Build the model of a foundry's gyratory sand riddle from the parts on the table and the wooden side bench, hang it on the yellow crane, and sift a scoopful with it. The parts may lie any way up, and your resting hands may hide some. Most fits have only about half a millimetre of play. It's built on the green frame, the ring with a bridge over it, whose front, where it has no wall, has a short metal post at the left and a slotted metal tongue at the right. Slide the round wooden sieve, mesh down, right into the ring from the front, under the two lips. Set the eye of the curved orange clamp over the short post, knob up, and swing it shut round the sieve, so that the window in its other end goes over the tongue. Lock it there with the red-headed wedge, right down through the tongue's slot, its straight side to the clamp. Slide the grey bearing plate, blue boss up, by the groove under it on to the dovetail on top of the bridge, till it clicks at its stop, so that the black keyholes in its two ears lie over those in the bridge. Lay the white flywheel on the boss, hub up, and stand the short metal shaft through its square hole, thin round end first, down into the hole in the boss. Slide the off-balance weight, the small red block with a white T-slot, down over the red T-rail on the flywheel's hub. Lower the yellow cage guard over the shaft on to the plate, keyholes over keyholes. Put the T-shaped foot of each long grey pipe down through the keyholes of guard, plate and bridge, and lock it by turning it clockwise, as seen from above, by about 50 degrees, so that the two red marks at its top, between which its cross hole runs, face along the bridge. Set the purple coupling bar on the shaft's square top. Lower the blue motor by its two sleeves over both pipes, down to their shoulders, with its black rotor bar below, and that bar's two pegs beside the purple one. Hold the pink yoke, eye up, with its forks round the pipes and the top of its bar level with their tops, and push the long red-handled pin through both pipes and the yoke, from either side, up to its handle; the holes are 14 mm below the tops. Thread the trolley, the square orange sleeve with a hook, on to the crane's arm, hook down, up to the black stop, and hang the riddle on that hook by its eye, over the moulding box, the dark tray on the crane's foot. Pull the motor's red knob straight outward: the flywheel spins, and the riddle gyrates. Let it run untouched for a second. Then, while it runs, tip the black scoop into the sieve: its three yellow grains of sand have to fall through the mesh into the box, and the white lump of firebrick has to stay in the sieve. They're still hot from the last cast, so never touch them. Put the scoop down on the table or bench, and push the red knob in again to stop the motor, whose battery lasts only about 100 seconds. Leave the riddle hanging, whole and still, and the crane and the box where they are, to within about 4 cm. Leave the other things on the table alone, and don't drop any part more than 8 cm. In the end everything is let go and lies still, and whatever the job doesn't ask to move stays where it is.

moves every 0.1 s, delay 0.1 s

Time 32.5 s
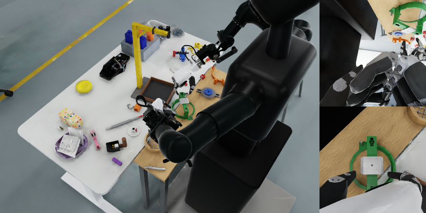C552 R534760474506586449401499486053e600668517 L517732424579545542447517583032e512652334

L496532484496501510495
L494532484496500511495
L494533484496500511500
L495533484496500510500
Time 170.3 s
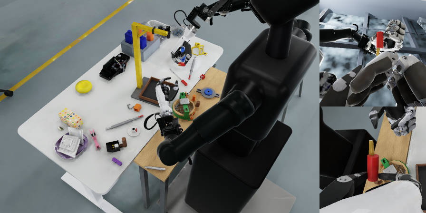C552 R531719485512563424416548526016e609653521 L519722462552447567424508565033e511696354

L498492511503505518500
L499492511503506518500
L500492512502506518500e500503507
L500492513501506518500e500503507
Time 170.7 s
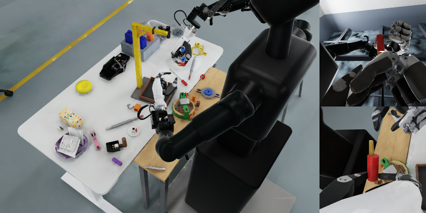C552 R531719485512563424416548526016e609653521 L519719466570461559432485571033e510696357

L500493514500505517500
L500493515500506517500
L500495509500504510500
L502499508500502506500e502505504
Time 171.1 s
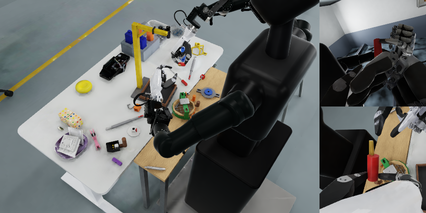C552 R531719485512563424416548526016e609653521 L519717471582479553443470576033e508695361

L505502508499502506500e504508503
L503500509499501504500
L503500508499501504500
L504500507500502505500
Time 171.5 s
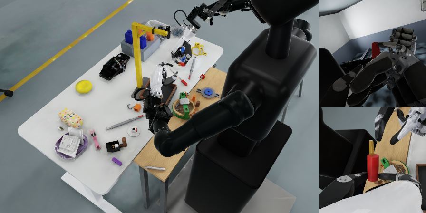C552 R531719485512563424416548526016e609653521 L521717474585486551447466578033e509696362

L503500507500502505500
L503500507499501504500e502505504
L502500506e504506502
L501499502
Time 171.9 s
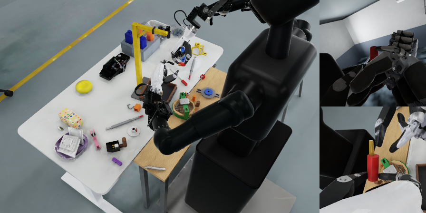C552 R531719485512563424416548526016e609653521 L522717477587492549451464580033e509697364

hold
hold
hold
L504500502499499499500
L506500503497498497500
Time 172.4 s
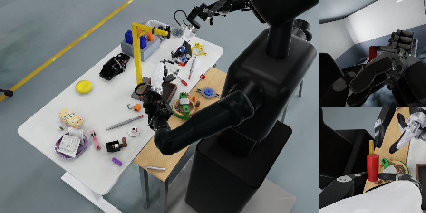C552 R531719485512563424416548526016e609653521 L522717477586492550451464579033e509697364

L508498503497497496500
L507498503497496496500
L508498503498497497500
L507499503
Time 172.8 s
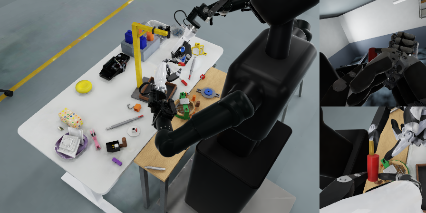C552 R531719485512563424416548526016e609653521 L525717479584490554446470579033e510698363

L506499503
L506499503
L507499504
L507499504499500500500
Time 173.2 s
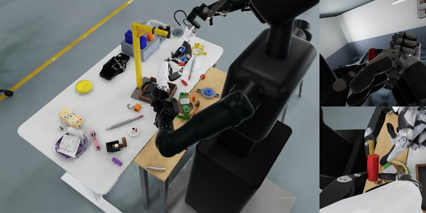C552 R531719485512563424416548526016e609653521 L527716480583490555445471578033e510698364

L507499504
L504499502500500500465e504505500
L502499501501500500465e504505500
L501500500500500499487
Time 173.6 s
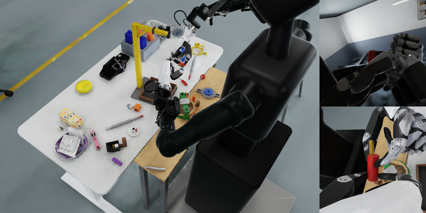C552 R531719485512563423416548526016e609653521 L529716481583491555445472579017e510699364

L501500500500500499487
L500499500500500500487
L500499500
L501500500
L501499500
L500499500
R500499500500500500520
R500500500500500500520
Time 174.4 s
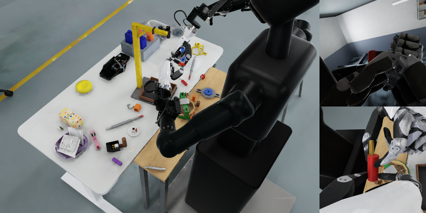C552 R531720485512563424416548526016e609653521 L529716481583490555445472578017e511700364

R499493507500500500511
R498487515
R496482519
R496482519
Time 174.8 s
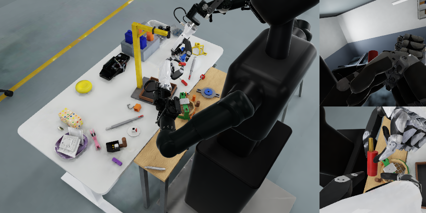C552 R531717489513563423417549526027e610652521 L529716481583490555445472578017e511700364

R497489511
R498495503
hold
hold
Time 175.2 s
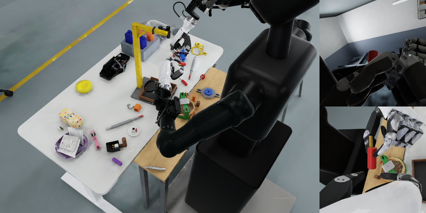C552 R530713493512563424417548527027e610651521 L529716481583490555445472578017e511699364

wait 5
L508490488501505495490
L516480475501511491490
L519477470501513490490
L519477471502512491490
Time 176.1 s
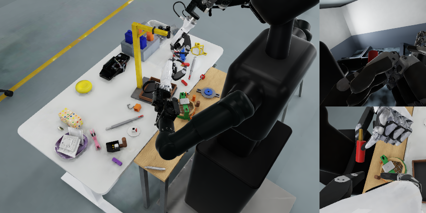C552 R530713492512563424416548526027e610651521 L533711475587482546451476584017e510697360

L519477472502512491490
L519477472501513490490
L518477471501513490490e504498485
L519477471502512490490e506500485
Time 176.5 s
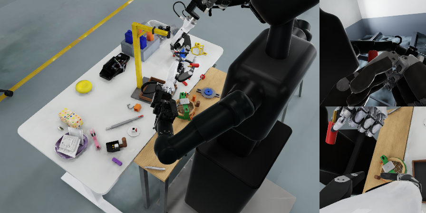C552 R530713492512563424416548526027e610651521 L541701463591469529464480591017e509693354

L511487483501506494490
L504497495
hold
hold
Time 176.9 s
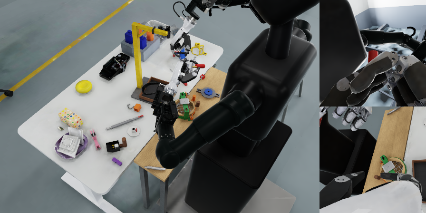C552 R530713492512563424416548526027e610651521 L544697457590462521470481593017e510693351

hold
R506499501495501498500
R512497501490503496500
R513499504490504495500
R513500505489504495500
R514500505488505494500
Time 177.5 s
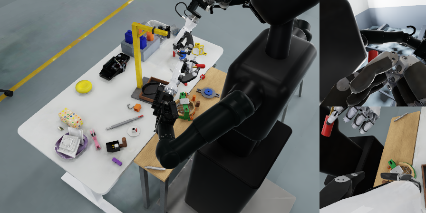C552 R534711492513552416420556522027e612652522 L544697457590462521470481593017e510693351

R513501505490505494500
R513500505490505494500
R514500504488505493500
R511501504491505494500
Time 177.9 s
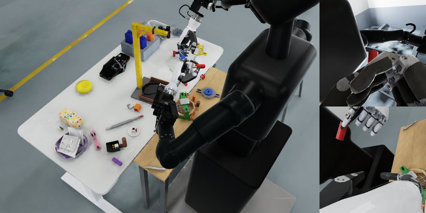C552 R539710492511536407426565516027e614653523 L544697457590462521470481593017e510693351

R511501503491505494500e504497501
R514499501488506492500e505496501
R508497502492505495500
R509499502492505495500
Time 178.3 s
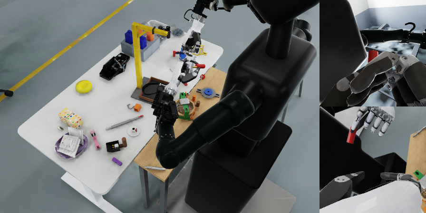C552 R543710492507520402434574511027e616653524 L544697457590462521470481593017e510693351

R512499500488507492500
R514500500487508490500
R512499499487508490500
R512499497487508490500e502493499
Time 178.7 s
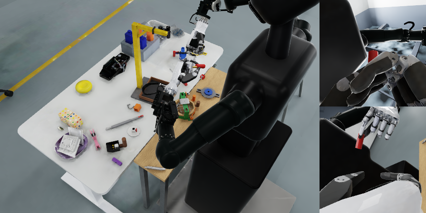C552 R547708492499503400443582503027e618653524 L544697457590462521470481593017e510693351

R512500496487508489500e501491499
R508495494488508490500
R508497493488508490500
R508498493488509490500
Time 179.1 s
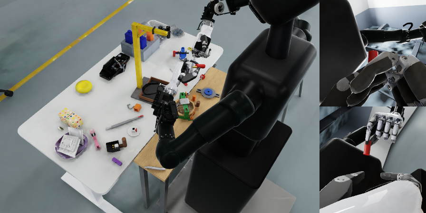C552 R551707489486484402456589492027e618651524 L544697457590462521470481593017e510693351

R508499492488509489500
R508499491488508489500e502493499
R507499490488508489500e501493499
R504496488489508490500
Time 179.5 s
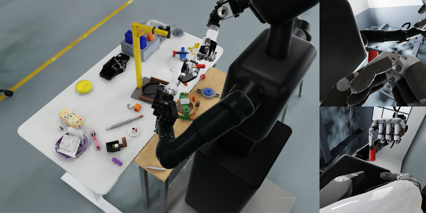C552 R554706486470471409469593480027e620650525 L544697457590462521470481593017e510693351

R505498488489509489500
R504498488488509488500
R504498487488509488500
R502497485489508489500
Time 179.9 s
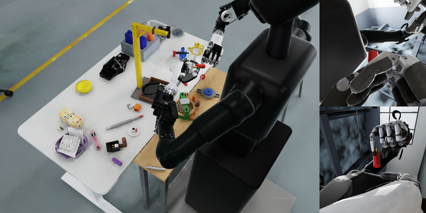C552 R555705481453462421480592467027e622648525 L544697457590462521470481593017e510693351

R503497486489508489500
R503499492493505493500
R502499492494505494500
R501499491492507492500
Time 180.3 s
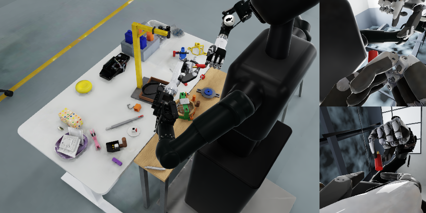C552 R556704476441459431488589457027e623647525 L544697457590462521470481593017e510693351

R502499491493505493500
R501500492494505493500
R500500492494505493500
R501499492494505494500
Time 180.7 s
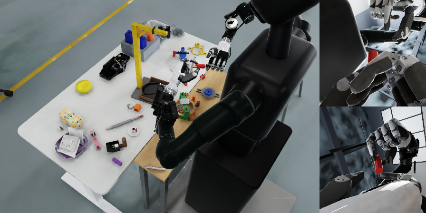C552 R556703472431459440493586449027e624646525 L544697457590462521470481593017e510693351

R501499494495504495500
R501500494495504495500
R501500494496504495500e497496498
R501500495496503495500e497496498
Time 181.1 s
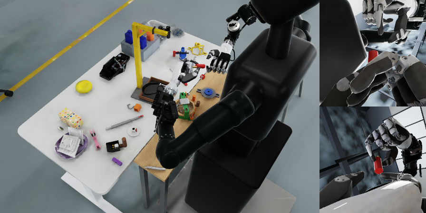C552 R556703469425460448496582443027e625646525 L544697457590462521470481593017e510693351

R500498494496502497500
R501500494497502497500
R501501495497503496500
R501501497498502497500
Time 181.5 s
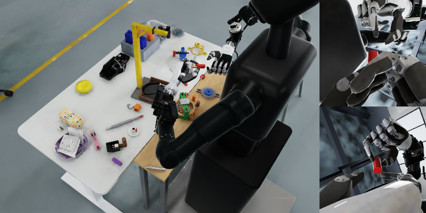C552 R556702467421461453498579439027e624645524 L544697457590462521470481593017e510693351

R501500497498502497500
R500500497497503497500
R501500496497502497500
R501501496497502496500
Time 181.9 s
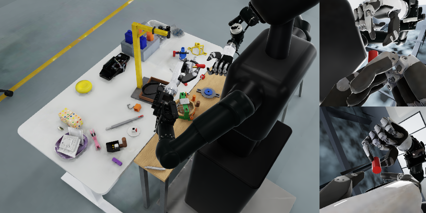C552 R556702466418462457499577436027e624645524 L544697457590462521470481593017e510693351

R501501496497503496500
R501500496497503496500
R501500496496503496500
R500501497497502498500
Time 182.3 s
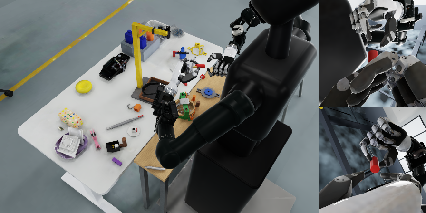C552 R556701464415465461500574433027e625645524 L544697457590462521470481593017e510693351

R501502499
hold
hold
hold
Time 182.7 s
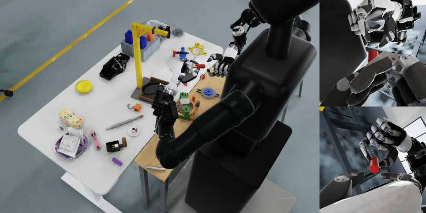C552 R556702463414465463500573431027e624645524 L544697457590462521470481593017e510693351

R498500498
R495498497
R494497496500500499500
R495498497
R496498497
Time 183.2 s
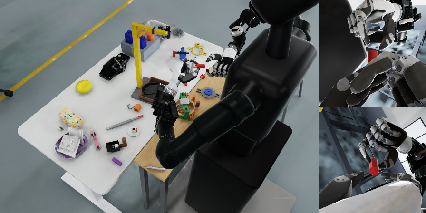C552 R554701463413466464500572431027e623645524 L544697457590462521470481593017e510693351

R496498497
R495498498
R496498498
R496498498e502503501
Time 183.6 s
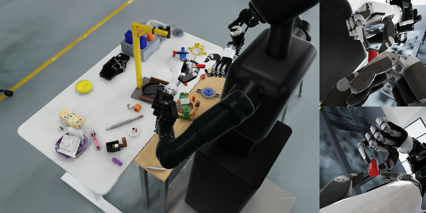C552 R552700462413466464500572431027e622645524 L544697457590462521470481593017e510693351

R496498498e503503502
R497501500
R496500500
R496499499
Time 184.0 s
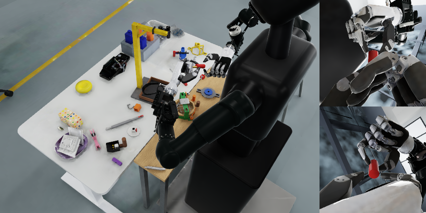C552 R551699461414466463500572431027e623646524 L544697457590462521470481593017e510693351

R496499499
R495499498
R495499498
R497499499
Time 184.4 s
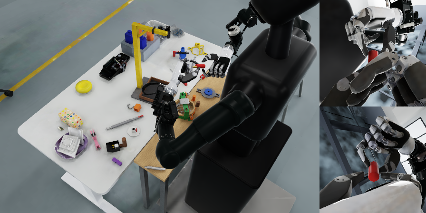C552 R549699460413466464501572431027e622646524 L544697457590462521470481593017e510693351

R499499500500500499470
R499499500500500499470e504502502
R499499500500500500486e503503502
R500500500500500501486
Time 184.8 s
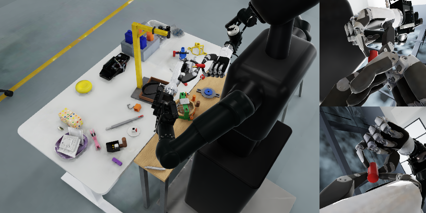C552 R549699460413467463501572431017e622646524 L544696457590462521470481593017e510693351

R500500500500500500486
hold
hold
hold
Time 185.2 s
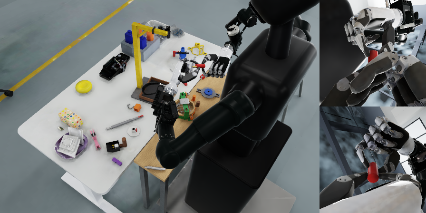C552 R549699460413467463501572431017e622646524 L544696457590462521470481593017e510693351

hold
L500500500500500500520
L501500499500500500520
L494503498500500500515
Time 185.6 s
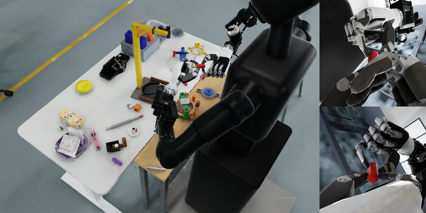C552 R549699460413467463501572431017e622646524 L545697457590462521470481593022e510693351

L487504497
L484505497e505506498
L490502498e506509498
L492502499
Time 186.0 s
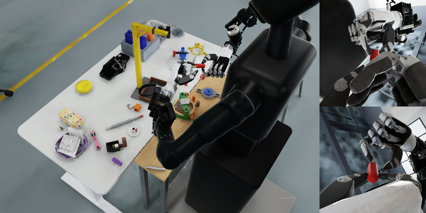C552 R549699460413466463501572431017e622646524 L541698456590463521470481594027e511694350

L492502499
L492502499
L492501499
L492501499e506509500
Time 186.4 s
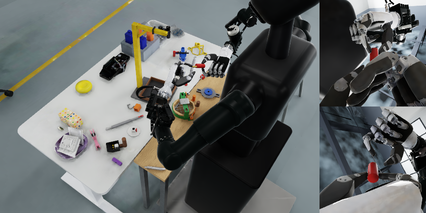C552 R549699460413467463501572431017e622646524 L538700456590462522470482594027e512695350

L492501499e508511500
L494500500
L497499500
hold
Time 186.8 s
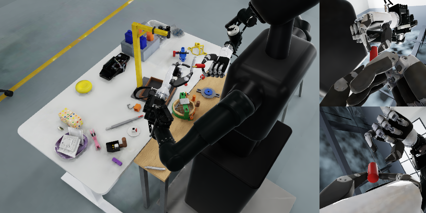C552 R549699460413467463501572431017e622645524 L536700455590463521470481594027e514697350

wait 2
R507489496506495501490
R515478491513491502490
R512478494516490505490
R507486498516490506490
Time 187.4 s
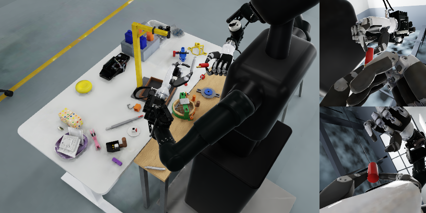C552 R553695458417471453506580440017e625640523 L536700455590462521470481593027e514697350

R504494500516490505490
R503496501517490505490
R503497502517490505490e504488494
R502498502516490506490e503489494
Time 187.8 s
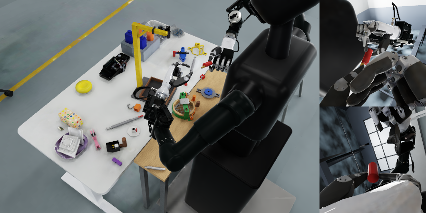C552 R555693457427479435508592461017e628632519 L536700455590462522470481593027e514697350

R501499503515491506490
R502501502516490506490
R501501502516490506490
R501501502516491506490
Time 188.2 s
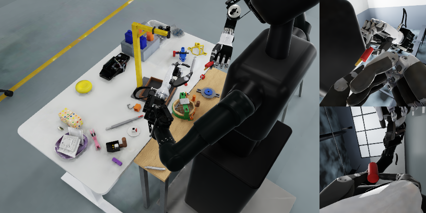C552 R556693459438489422504599483017e628628517 L536700455590462521470481593027e514697350

R501502502516490507490
R501502501516490508490
R500503502515490508490e495484486
R500503501515490508490e494483484
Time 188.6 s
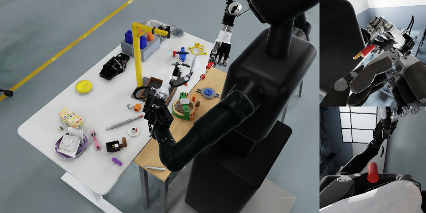C552 R557695460450502413495600506017e628623513 L536700455590462521470481593027e514697350

R500503501516490508490
R501504502515490508490
R500506503514490508490
R500506503514490508490e495488485
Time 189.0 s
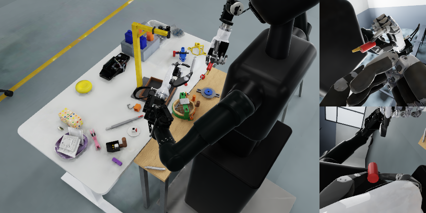C552 R557697461462516409481595525017e627618508 L536700455590462521470481593027e514697350

R500506502514490509490e496487484
R500505501515489509490
R500507503514489509490
R500507503513489509490
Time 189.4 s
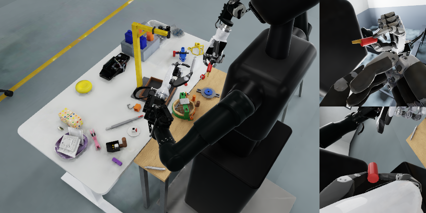C552 R557700463472531409465585539017e625615504 L536700455590462521470481593027e514697350

R500508503513490509490
R500508504513489509490
R500508504512489509490
R499509504512489509490
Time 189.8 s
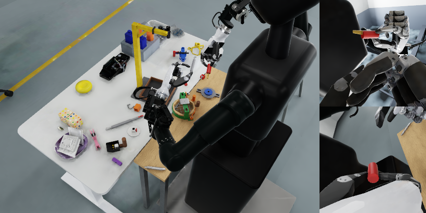C552 R557703464481544412447571547017e625613502 L536700455590462521470481593027e514697350

R499510504512489509490
R499510504512488509490
R500510504511488509490
R500511504511488509490e495504504
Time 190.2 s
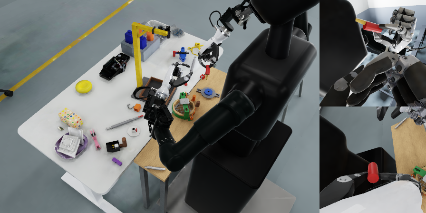C552 R557707467488557419430553548017e623613501 L536700455590462521470481593027e514697350

R499512504511488508490
R499511503510488508490
R499512504510487508490
R499513504510487508490
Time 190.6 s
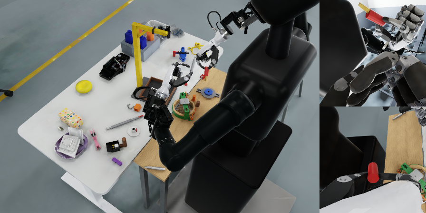C552 R556711469494569427416535541017e620615502 L536700455590462521470481593027e514697350

R499514505509487508490
R499514505509486508490e489508505
R498514505509486508490
R498514506509487507490
